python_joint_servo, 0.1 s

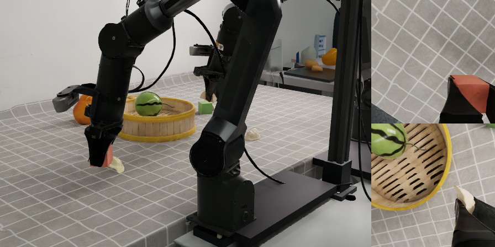R joints 37 103 -75 -10 53 59, 340 -91 97, 26 3 -96, -29 -95 -11, 16. L joints 14 74 -39 5 46 -25, 231 371 79, 18 13 -97, 58 -82 0, 28. Camera -479 900 401, 65 -70 -28, -73 -68 0
right.servo_j([0.640, 1.795, -1.309, -0.181, 0.918, 1.036])
right.gripper.move(0.016)
left.servo_j([0.244, 1.300, -0.681, 0.093, 0.796, -0.442])
left.gripper.move(0.028)

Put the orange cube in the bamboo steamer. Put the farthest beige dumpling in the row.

right.servo_j([0.705, 1.820, -1.405, -0.176, 0.989, 1.035])
right.gripper.move(0.000)
left.gripper.move(0.000)
